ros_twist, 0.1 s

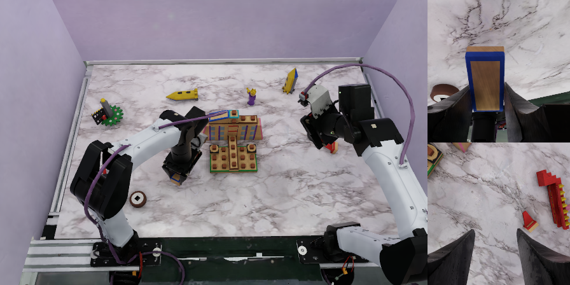R 293 -247 207, 62 28 -74, 60 -77 21, 48. L 215 156 60, -2 2 -100, -48 -88 -1, 31. Camera -166 52 944, 50 -1 -87, -1 -100 0

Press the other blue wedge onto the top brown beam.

right_twist: {linear: {x: 0.000, y: 0.000, z: 0.000}, angular: {x: 0.00, y: 0.00, z: 0.00}}
right_gripper: {position: 0.050}
left_twist: {linear: {x: -0.008, y: 0.012, z: 0.004}, angular: {x: -0.01, y: 0.00, z: -0.66}}
left_gripper: {position: 0.000}
